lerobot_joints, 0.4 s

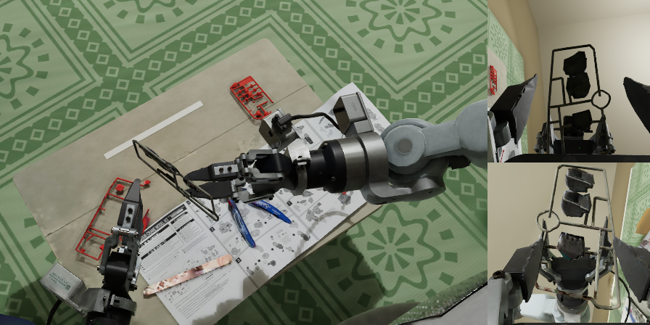R joints -21 37 -56 104 125 -4 -34, 376 63 224, 33 94 10, 15 5 -99, 61. L joints 47 -16 40 -115 -135 -18 44, 396 128 230, 76 -65 8, -15 -6 99, 75. Camera 52 183 950, 39 -23 -89, -51 -86 0
{"right_j1.pos": -21.0, "right_j2.pos": 36.9, "right_j3.pos": -56.2, "right_j4.pos": 104.1, "right_j5.pos": 124.9, "right_j6.pos": -4.1, "right_j7.pos": -34.5, "right_grip.pos": 66, "left_j1.pos": 47.0, "left_j2.pos": -16.1, "left_j3.pos": 40.3, "left_j4.pos": -115.1, "left_j5.pos": -134.6, "left_j6.pos": -18.1, "left_j7.pos": 44.0, "left_grip.pos": 82}

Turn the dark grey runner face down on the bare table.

{"right_j1.pos": -21.0, "right_j2.pos": 37.1, "right_j3.pos": -56.0, "right_j4.pos": 104.0, "right_j5.pos": 125.0, "right_j6.pos": -3.8, "right_j7.pos": -34.7, "right_grip.pos": 22, "left_j1.pos": 46.3, "left_j2.pos": -19.8, "left_j3.pos": 40.3, "left_j4.pos": -114.5, "left_j5.pos": -132.8, "left_j6.pos": -19.8, "left_j7.pos": 41.9, "left_grip.pos": 82}
